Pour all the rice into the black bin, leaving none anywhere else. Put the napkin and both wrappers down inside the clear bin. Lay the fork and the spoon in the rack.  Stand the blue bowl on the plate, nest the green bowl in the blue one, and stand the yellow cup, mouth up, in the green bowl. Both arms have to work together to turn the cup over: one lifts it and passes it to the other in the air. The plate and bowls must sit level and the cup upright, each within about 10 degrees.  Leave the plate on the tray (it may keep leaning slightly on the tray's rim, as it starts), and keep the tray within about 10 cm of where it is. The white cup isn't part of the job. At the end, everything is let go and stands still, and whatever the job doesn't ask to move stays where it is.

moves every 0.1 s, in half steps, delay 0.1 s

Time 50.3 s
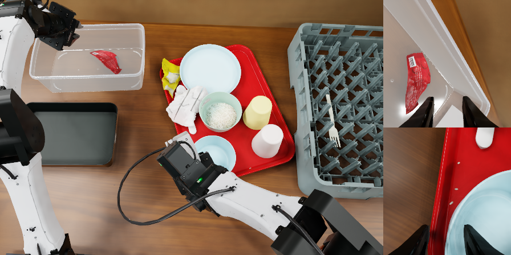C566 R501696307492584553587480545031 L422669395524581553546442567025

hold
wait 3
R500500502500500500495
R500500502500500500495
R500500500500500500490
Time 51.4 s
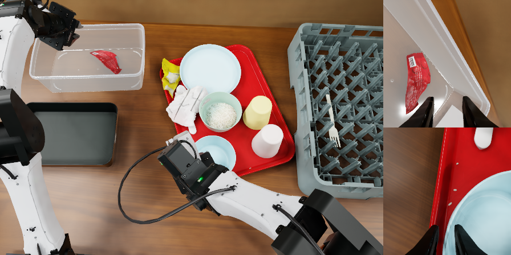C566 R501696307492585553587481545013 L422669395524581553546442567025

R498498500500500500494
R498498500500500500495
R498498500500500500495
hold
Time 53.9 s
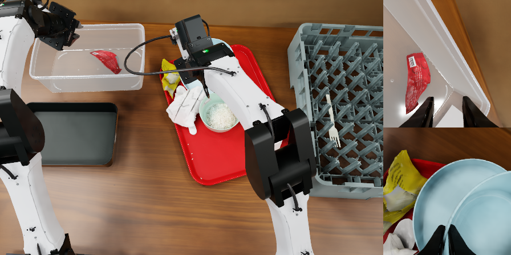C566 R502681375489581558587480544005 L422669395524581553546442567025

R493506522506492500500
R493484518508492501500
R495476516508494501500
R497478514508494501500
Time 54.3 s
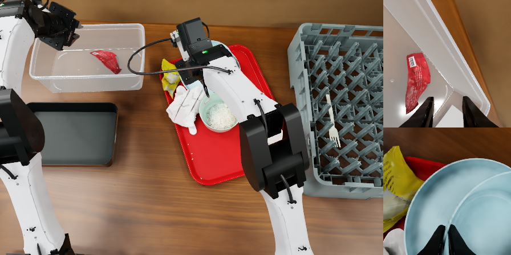C566 R501684376488581557586480546005 L422669395524581553546442567025

R497478514508496501500
R499478514506496500500
R501482510
R501486508
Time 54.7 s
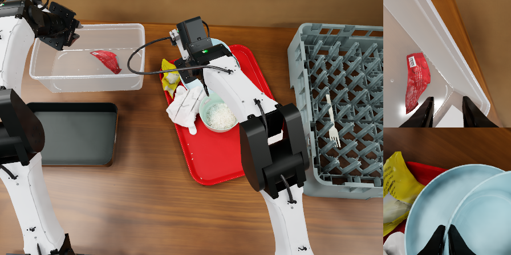C566 R501682378487579560586479547005 L422669395524581553546442567025

hold
hold
hold
hold
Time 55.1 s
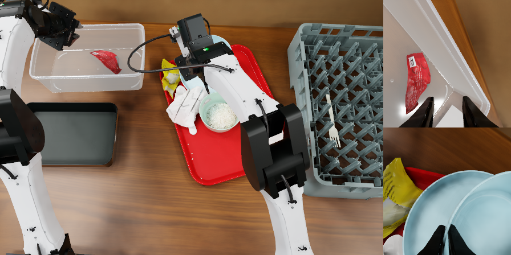C566 R501682378487579560586479547005 L422669395524581553546442567025

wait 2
R502518498
R504538496
R506554494
R509574485494500498500
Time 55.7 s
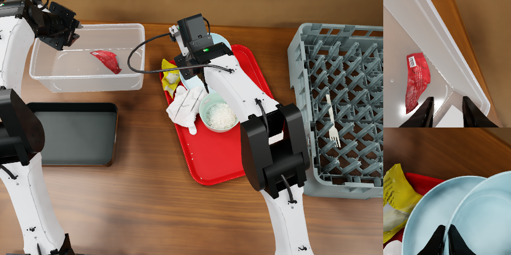C566 R500683379486577562586478546005 L422669395524581553546442567025

R507572488494500498500
R507570488492500497500
R507558486492500497500
R505544486494500496500
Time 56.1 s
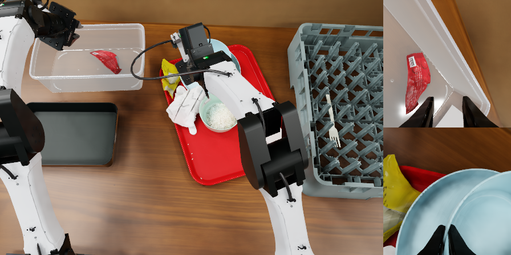C566 R501689379486577562586479546005 L422669395524581553546442567025

R505532486494500498500
R505528488
R505530486494500498500
R507530488494500498500
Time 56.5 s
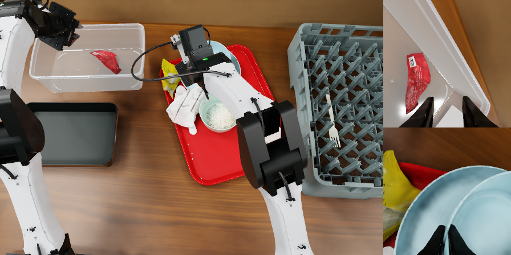C566 R501690379486578561586479547005 L422669395524581553546442567025

R505524490
R504514494
R502508496
R500504498
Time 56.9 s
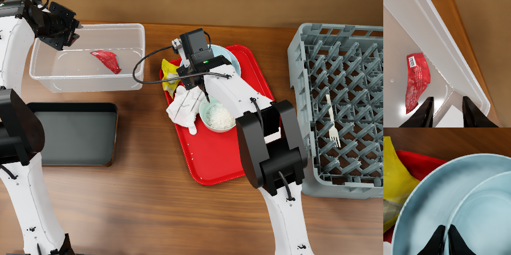C566 R501693378486579560586479547005 L422669395524581553546442567025

hold
hold
hold
R500500500500500500524
R500498500500500500524
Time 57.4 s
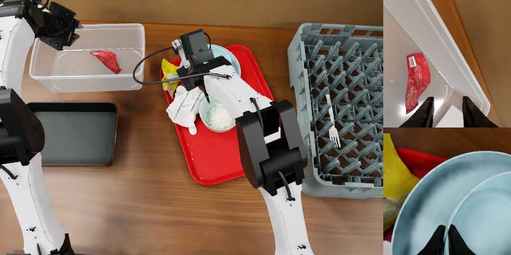C566 R501693378486579560586479547015 L422669395524581553546442567025

R500500500500500500513
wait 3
R500478500
R500456500
R498428502
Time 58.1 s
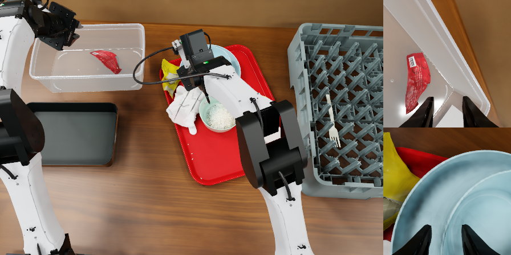C566 R502694376487581557585480548028 L422669395524581553546442567025

R495392514508500501500
R503366508512500503500
R514354493514500505500
R540356461510510507500
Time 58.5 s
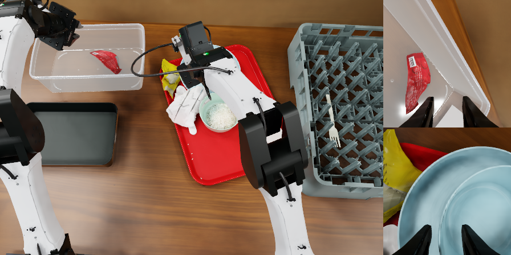C566 R503686374489583554585480549028 L422669395524581553546442567025

R562360436509520509500
R582390409501528510500
R588420400495532510500
R592442396493532510500
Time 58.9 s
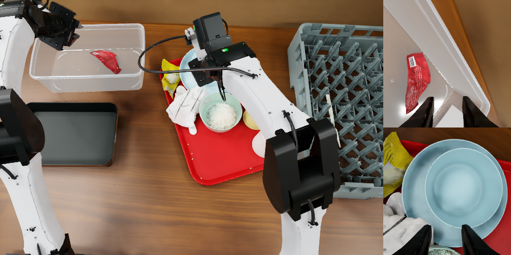C566 R514670362491583555590483541028 L422669395524581553546442567025

R592450396493532510500
R589452394495532510500
R587450394495532510500
R585454392495530510500
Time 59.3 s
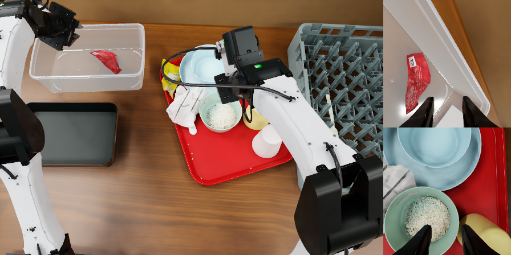C566 R530666344497587550595488527028 L422669395524581553546442567025

R585458394495530510500
R583462395495530510500
R583464393495530510500
R583466393495528510500
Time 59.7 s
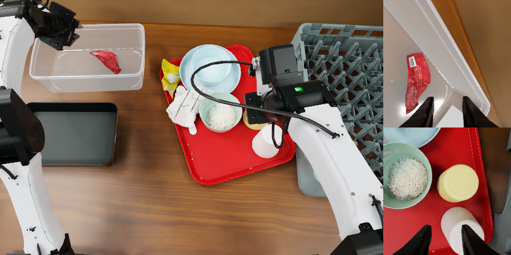C566 R546661327502589545599492512028 L422669395524581553546442567025

R581466393495528510500
R574470401495524510500
R566474408497522510500
R546480429498514506500
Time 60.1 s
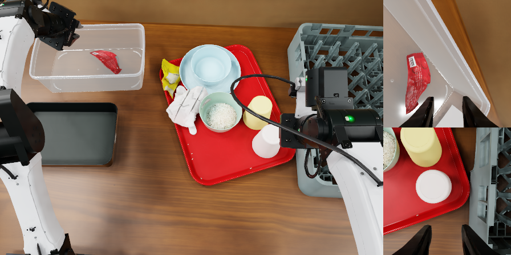C566 R560657310505592540600496495028 L422669395524581553546442567025

R529486448498506504500
R510492471
R501496482
R495496486
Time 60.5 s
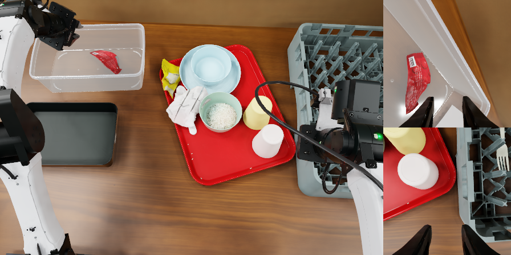C566 R564655305505592539600498491028 L422669395524581553546442567025

R495496486
R497496486
R497496486
R497496490
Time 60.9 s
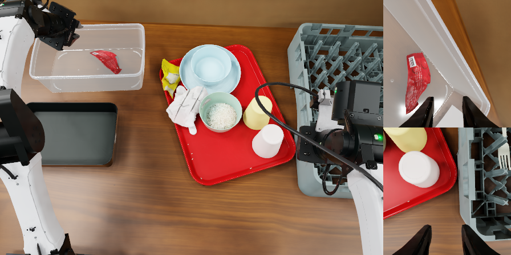C566 R564655304505592539600498492028 L422669395524581553546442567025

R498498494
R500500498
hold
hold
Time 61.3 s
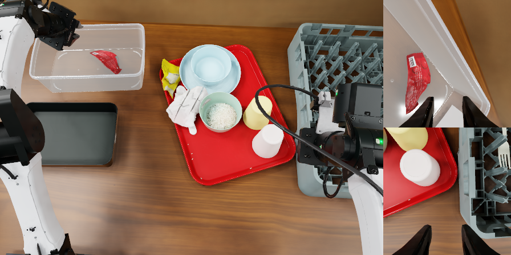C566 R564655303504592539600498493028 L422669395524581553546442567025

hold
L517500489498500506500
L535500478499502510500
L567498456499500516500
L599476442504502524500
L616456431508502528500
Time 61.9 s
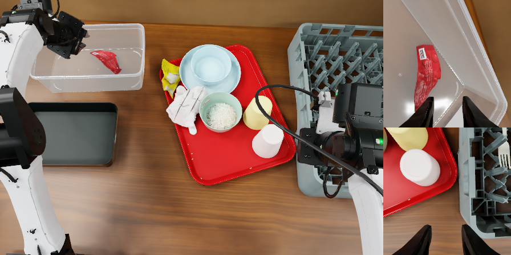C566 R564655303505592539600498492028 L430675389520585549550448569025

L614452429510500531500
L601464425508496532500
L593476426506492534500
L592482426504492534500
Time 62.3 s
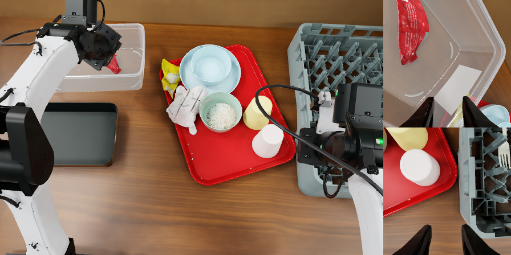C566 R564655303505592539600498492028 L452671377510586550561455565025

L592478428506492534500
L592476428508490534500
L587476424508490534500
L586476426510490533505
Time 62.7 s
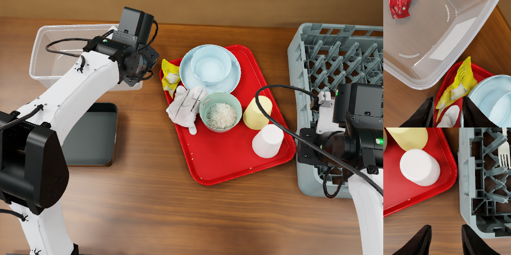C566 R564655303505592539600498492028 L472671365497586550569465563025

L586476428510490533505
L588478434512488533500
L595478446516488531500
L595504450516490533500
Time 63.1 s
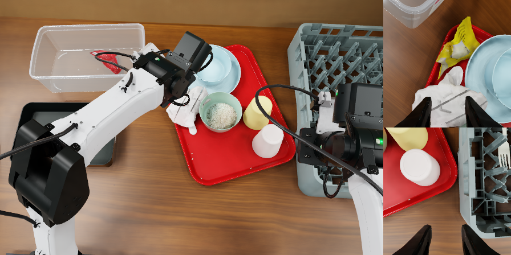C566 R564655303505592539600498492028 L489669351483585550575478562030

L595522448516490535500
L578542459516490525500
L566552472517490513500
L533544490514490507500
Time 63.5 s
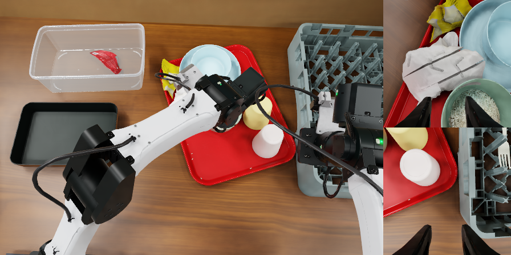C566 R564655303505592539600498492028 L505678341471581552577488562030

L512534501512492503500
L502512506510494503500
L498504502508498503500
L496506500506498506500
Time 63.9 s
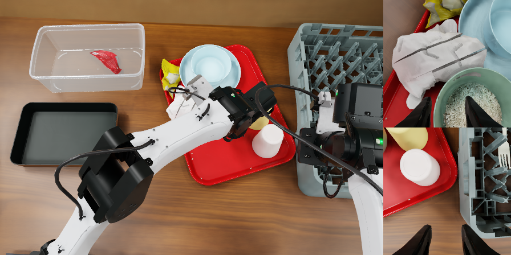C566 R564655303505592539600498492028 L507681341470579553575485564030

L496506498504500508500
L494506498503500508500
L496506498503500508500
L496508496502500506500
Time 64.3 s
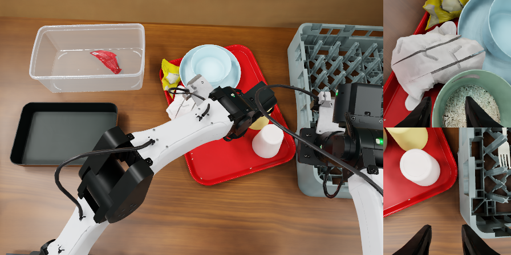C566 R564655303505592539600498492028 L507681341469578554575485565030

L498508496
L498508496
L500504498
hold
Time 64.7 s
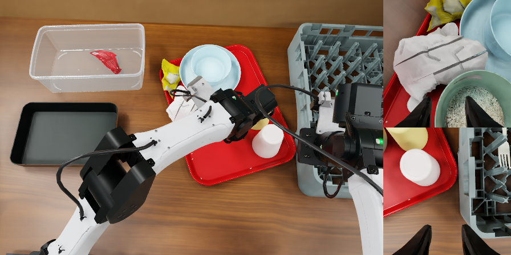C566 R564655303505592539600498492028 L506682341468577555575486564030

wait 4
L502516500
L504532498
L500544496
L500550494
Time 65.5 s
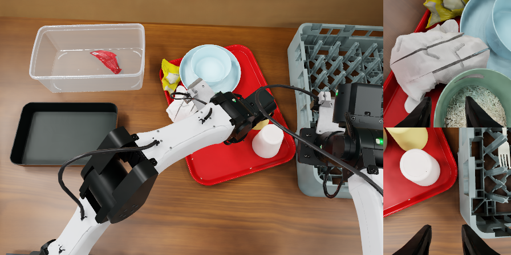C566 R564655303505592539600498492028 L507686341468577555575485564030

L498546496
L498542498
L498534498
L498530498
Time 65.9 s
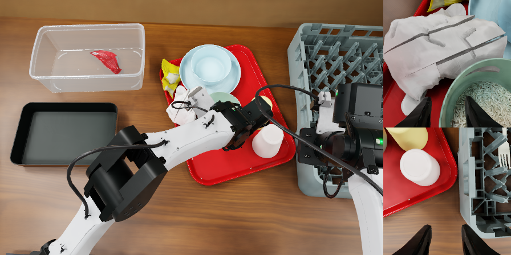C566 R564655303505592539600498492028 L506694340468577555575486564030

L500516500
L500508500
hold
hold
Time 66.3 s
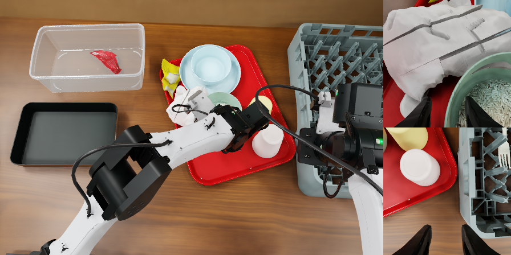C566 R564655303505592539600498492028 L506696340467577555575487564030

hold
L500498500500502500495
L500498500500502500495
L500498500500502500490
L500494502500502500490
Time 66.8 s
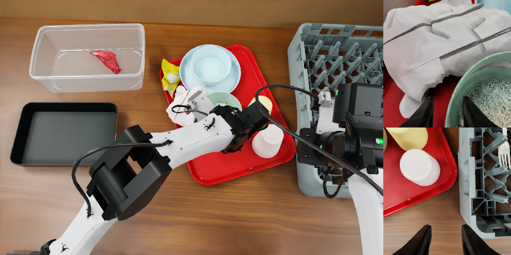C566 R564655303505592539600498492028 L506697340467577555575486564022

L500494500500502500490
L500494500500500500492
L500494500500500500493
L500494500500500500495
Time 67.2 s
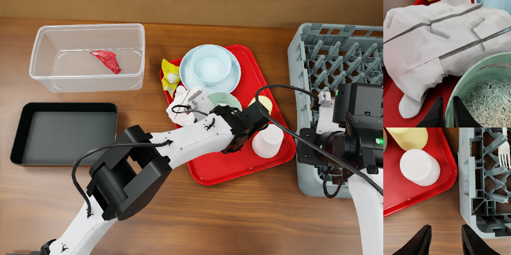C566 R564655303505592539600498492028 L506697340468577555575486564008

L502494502500500500495
L502494502500500500495
L502494502500500498495
L502474502500500498505
L502454502
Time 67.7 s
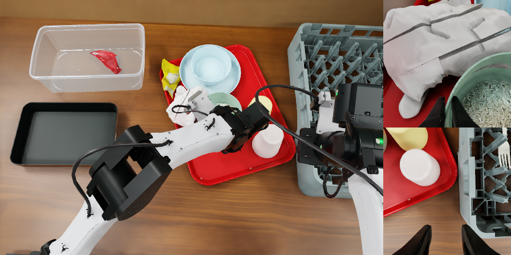C566 R564655303505592539600498492028 L506697340467577555575487564008

L504426504
L508404507504500494500
L499384512507500490500
L487370515511500485500
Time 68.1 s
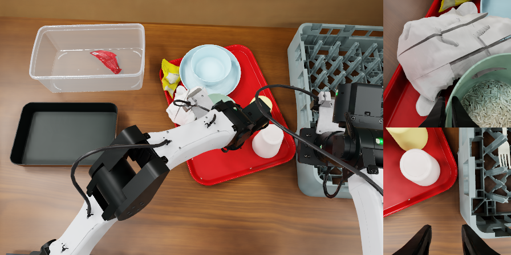C566 R564655303505592539600498492028 L504690338463577551576494564007

L455380515509516487500
L429402513505530490500
L390436507496540502500
L376462502491548511500
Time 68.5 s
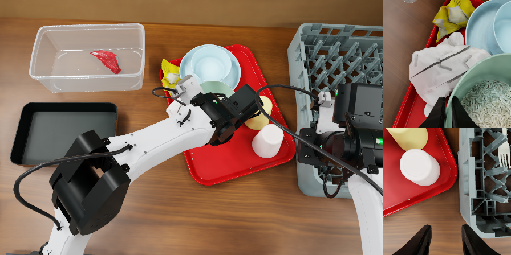C566 R564655303505592539600498492028 L495675340474577559582485555007

L374482498487554515500
L377486494487558515500
L379488494487562513500
L381490494489564511500
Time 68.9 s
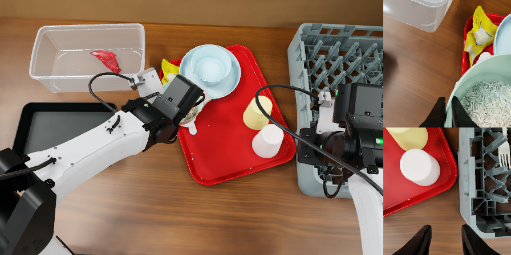C566 R564655303505592539600498492028 L472673340483578560593492536007

L385492493489566511500
L391496491491568509500
L397494492492570506500
L403494492494572504500
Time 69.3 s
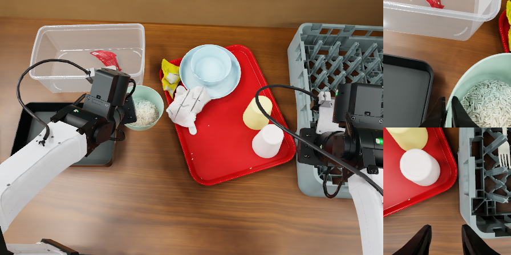C566 R564655303505592539600498492028 L448674339493582557599500513007

L407490494496574502500
L409490492496576502500
L409488494498576500500
L410476510506576498500
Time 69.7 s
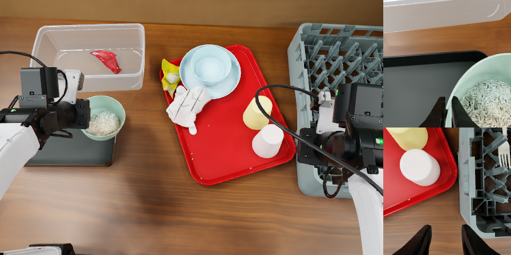C566 R564655303505592539600498492028 L426676335504588548599503487007

L407468524510576497500
L405470524512576499500
L407470524516574499500
L407474524518570501500
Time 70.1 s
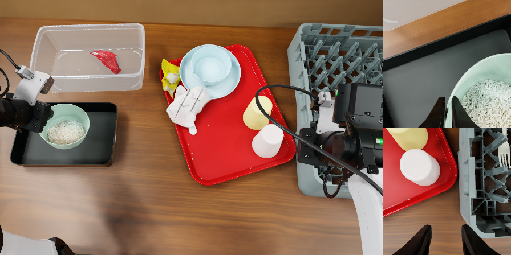C566 R564655303505592539600498492028 L407676334518591538591499459007

L428476527522556501500
L446480527522544501500
L475480524520528497500
L491480523518518495500
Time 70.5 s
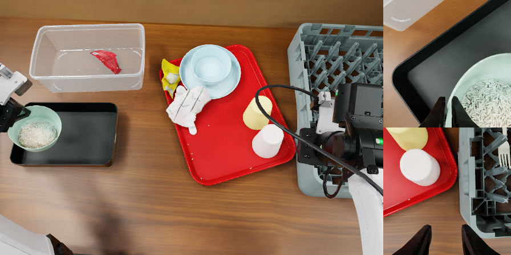C566 R564655303505592539600498492028 L396677335524590536580503440007

L501480520516508493500
L501480518513504491500
L501482516511502491500
L501482516511500489500
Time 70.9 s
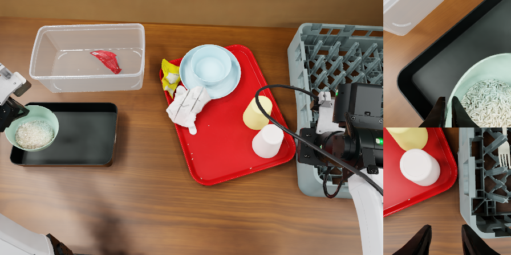C566 R564655303505592539600498492028 L396676335525589537577505436007

L501484514509500491500
L503490510506500494500
L502494506
hold
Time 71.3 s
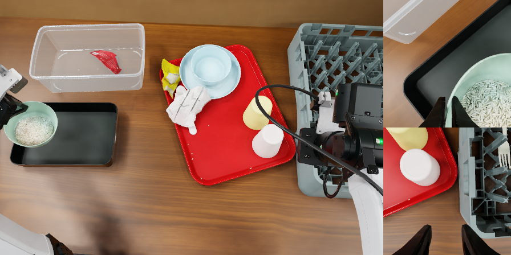C566 R564655303505592539600498492028 L396674337528587541577505436007

hold
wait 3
L498500500498498506500
L500498498499498510500
L500494498499500522500
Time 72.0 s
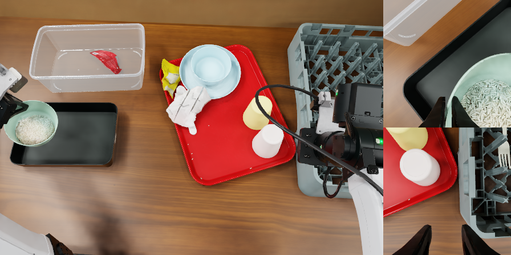C566 R564655303505592539600498492028 L396674337528587540577504436007

L500488496498498534500
L506482494499498546500
L509478487497498552500
L503482484496496556500
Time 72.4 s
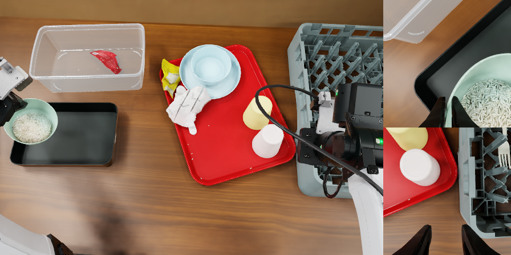C566 R564655303505592539600498492028 L397672339513590542574520435007

L497488482496494558500
L493492480494492561500
L491492481494490563500
L489492481496490562500
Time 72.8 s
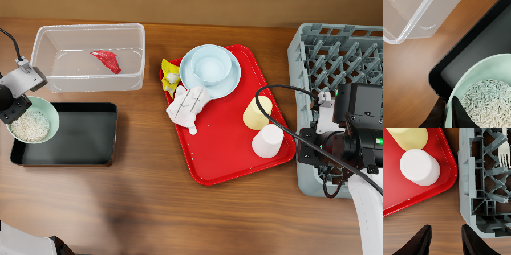C566 R564655303505592539600498492028 L398670339489590542565539434007

L487492479498490564500
L485492477498490564500
L482490475496490566500
L482490475496490566500
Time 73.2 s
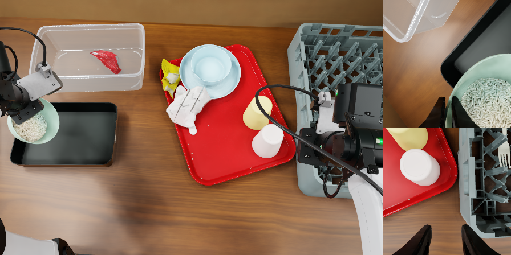C566 R564655303505592539600498492028 L399671339465583543552555435007

L482488475498490568500
L482486475498490568500
L482482473498490568500
L484480471498490568500
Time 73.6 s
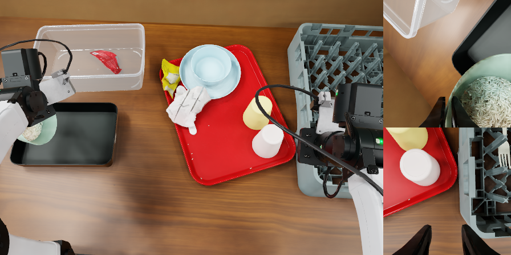C566 R564655303505592539600498492028 L399671340443570544534568435007

L488480469498490566500
L494480468496490560500
L500482468496488556500
L504486470495488554500
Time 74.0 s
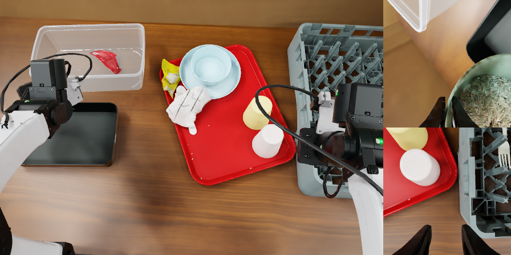C566 R564655303505592539600498492028 L400669340428552546516576437007

L506494470493488555500
L506500468491488555500
L508498465491488555500
L510498463491488553500
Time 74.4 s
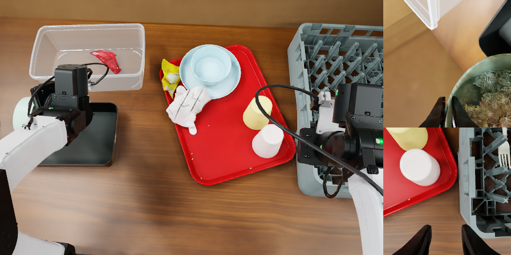C566 R564655303505592539600498492028 L404669341419535546500579439007

L514500463489488553500
L510502461489488549500
L507504459485488545500
L501504458482488535500
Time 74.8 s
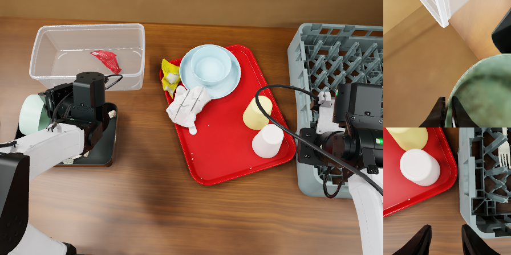C566 R564655303505592539600498492028 L407668342414518547485581443007

L499504460482488529500
L498502462487488521500
L498504466489490517500
L498506466493490512500
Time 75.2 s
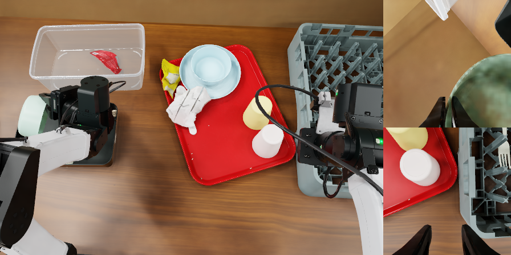C566 R564655303505592539600498492028 L407668341412513545480576438007

L498508468493492510500
L500508468495492508500
L498504476497492508500
L497498484500494504500
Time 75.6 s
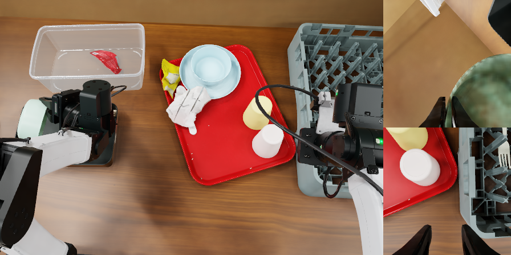C566 R564655303505592539600498492028 L407669338410511543479574436007

L497498490
L500498496
hold
hold
